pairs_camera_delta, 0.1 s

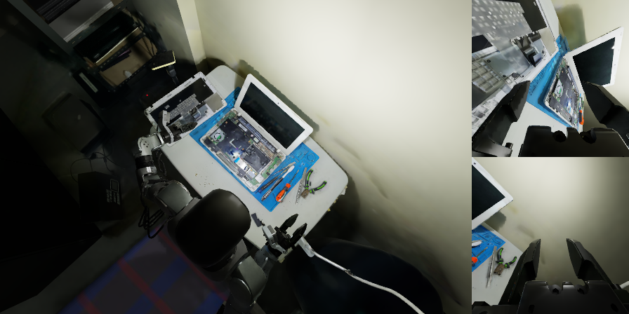R 202 203 774, 63 -77 -14, 37 45 -81, 40. L -179 -123 973, 74 -43 52, 56 -4 -83, 81. Camera 1004, 0 -18 -98

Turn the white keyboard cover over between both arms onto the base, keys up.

R: position x=+0 y=+0 z=+0 grip=-1 | L: position x=-50 y=+17 z=-3 rotation rx=-4.9 ry=+1.8 rz=-14.1 grip=+1
